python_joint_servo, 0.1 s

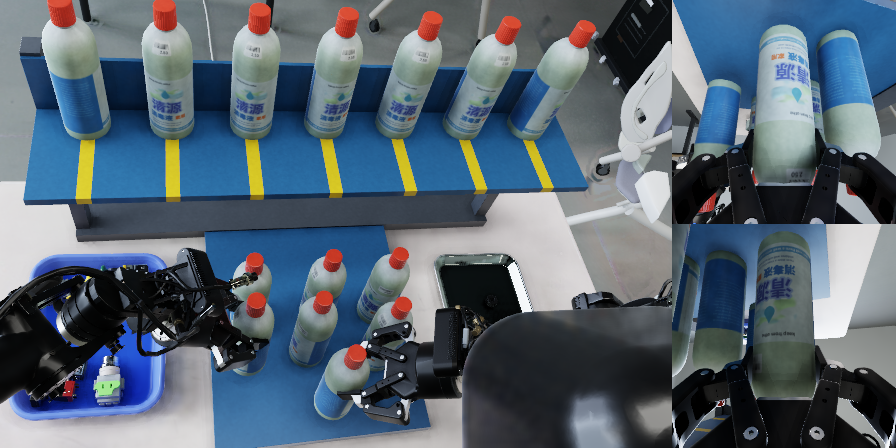R joints 96 -29 -45 111 -94 -20 -5, 285 3 171, 19 79 -59, -97 24 1, 58. L joints -64 48 -2 -91 118 -9 -32, 362 135 171, 21 -70 -69, 95 30 -1, 58. Camera -7 193 994, 54 -20 -82, -10 -98 17
right.servo_j([1.676, -0.501, -0.786, 1.940, -1.644, -0.348, -0.096])
right.gripper.move(0.058)
left.servo_j([-1.124, 0.839, -0.037, -1.588, 2.057, -0.164, -0.550])
left.gripper.move(0.058)

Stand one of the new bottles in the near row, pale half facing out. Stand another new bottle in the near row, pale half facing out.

right.servo_j([1.730, -0.632, -0.842, 2.030, -1.674, -0.352, -0.088])
right.gripper.move(0.044)
left.servo_j([-1.154, 0.948, -0.077, -1.731, 1.975, -0.257, -0.465])
left.gripper.move(0.044)
